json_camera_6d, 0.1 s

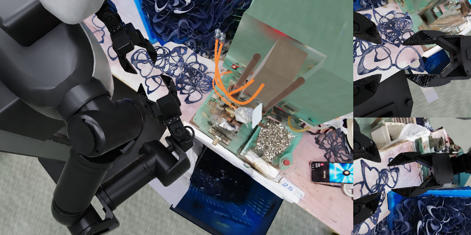R -84 -124 1077, -39 -74 55, 90 -42 7, 65. L -107 -170 1100, 37 55 75, -88 47 9, 63. Camera 1204, 0 -19 -98
{"right": {"position": [-0.084, -0.124, 1.077], "rotation": [-0.182, -0.521, -0.834, 0.903, -0.424, 0.068], "gripper": 0.065}, "left": {"position": [-0.107, -0.170, 1.100], "rotation": [0.303, 0.691, -0.657, -0.877, 0.471, 0.091], "gripper": 0.063}}

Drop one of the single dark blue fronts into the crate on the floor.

{"right": {"position": [-0.084, -0.123, 1.077], "rotation": [-0.183, -0.520, -0.834, 0.903, -0.424, 0.066], "gripper": 0.050}, "left": {"position": [-0.108, -0.170, 1.098], "rotation": [0.300, 0.690, -0.659, -0.879, 0.469, 0.091], "gripper": 0.053}}
